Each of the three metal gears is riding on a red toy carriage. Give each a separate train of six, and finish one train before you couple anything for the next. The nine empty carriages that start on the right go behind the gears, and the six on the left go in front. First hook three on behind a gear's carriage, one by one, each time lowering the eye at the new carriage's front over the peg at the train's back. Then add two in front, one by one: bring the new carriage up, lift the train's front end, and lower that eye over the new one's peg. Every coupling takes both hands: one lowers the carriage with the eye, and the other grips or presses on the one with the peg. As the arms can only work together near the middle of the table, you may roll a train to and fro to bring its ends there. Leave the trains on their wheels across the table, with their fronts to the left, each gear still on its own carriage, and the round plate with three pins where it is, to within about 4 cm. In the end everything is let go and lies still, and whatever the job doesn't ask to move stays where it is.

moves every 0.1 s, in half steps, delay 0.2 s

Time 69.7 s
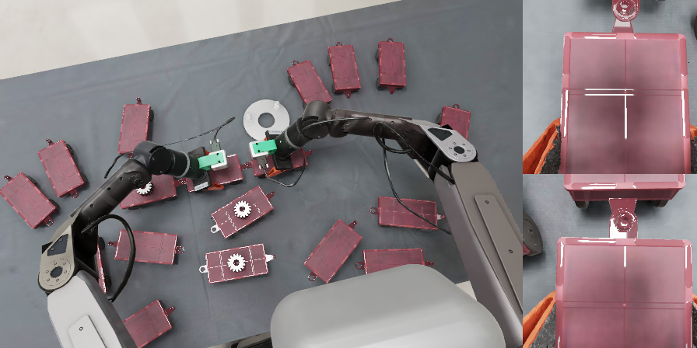C573 R500724324451586487476500597075 L467726316549586512523500403075

R499504498
R499502496
R500500498500502500516 L498500500498500500524
R502500500500502500516 L498500500500500500524
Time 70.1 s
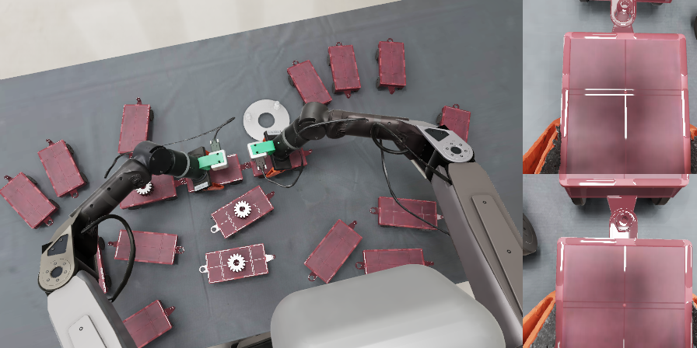C573 R499725325454588489475499597075 L467726316549586512523500403075

R504492501500500500512 L502480507500500498517
R504482501 L502450523
R519468507500508498500 L519442525505498497500
R538460512501516496500 L537440524505498495500
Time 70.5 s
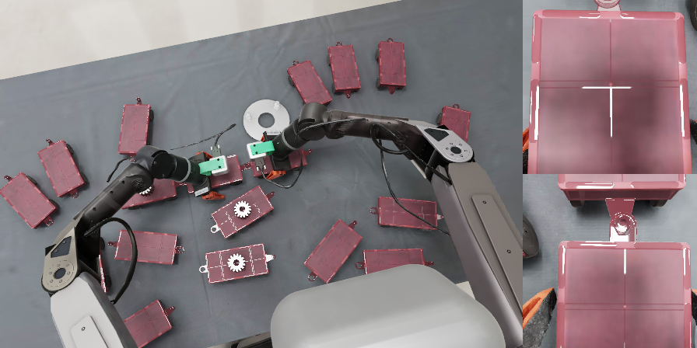C573 R499724324453588489475499597090 L467729314549587509522498402098

R578462525504530493500 L576440535506500491500
R609466535502544490500 L608442545508500485500
R640482543503552488509 L640458551509500482492
R657492547501560488509 L650470551507500481492
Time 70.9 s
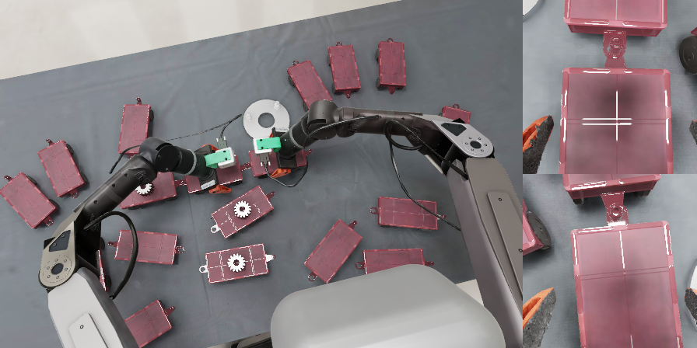C573 R506717325455589495490500600090 L475721317551585511524498403098

R664500545499562487505 L629476546506500485495
R667502543499562487500 L610480538505500487500
R665502541497562487500 L568482525504500491500
R664502538495562488500 L535484517503500495500
